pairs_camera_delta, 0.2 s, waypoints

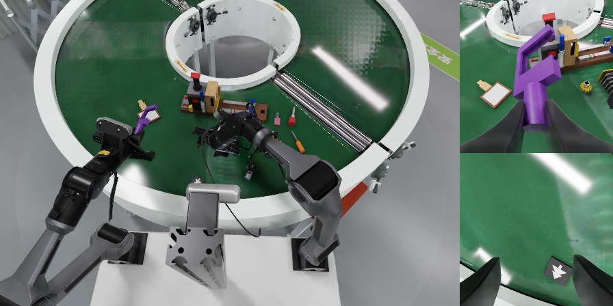R -72 -15 919, -46 31 83, 84 44 31, 61. L -255 -55 761, 24 -54 80, 94 33 -6, 18. Camera 921, 1 -47 -88

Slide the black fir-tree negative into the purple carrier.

R: position x=-8 y=+21 z=+1 rotation rx=+3.4 ry=-1.0 rz=-11.9 grip=+1 | L: position x=+6 y=-5 z=-3 rotation rx=+2.1 ry=+6.2 rz=-3.9 grip=-18
